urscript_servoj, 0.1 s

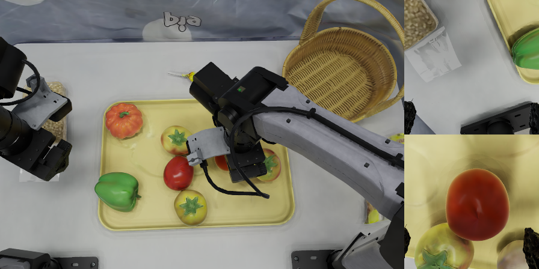R joints 42 102 77 -67 0 -61, 229 -90 86, -3 -4 -100, 97 23 -4, 93. L joints -9 78 73 -84 0 19, 213 268 172, 0 0 -100, -48 -88 0, 93. Camera 55 -7 721, 32 -2 -95, -3 -100 1
servoj([0.7400, 1.7784, 1.3392, -1.1723, 0.0033, -1.0727]) # right
rq_move(1) # right
servoj([-0.1586, 1.3626, 1.2666, -1.4713, 0.0026, 0.3324]) # left
rq_move(2) # left

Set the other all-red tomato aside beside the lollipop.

servoj([0.7374, 1.7959, 1.2891, -1.0733, -0.0009, -1.0824]) # right
rq_move(0) # right
servoj([-0.1586, 1.3617, 1.2666, -1.4718, 0.0051, 0.3324]) # left
rq_move(0) # left
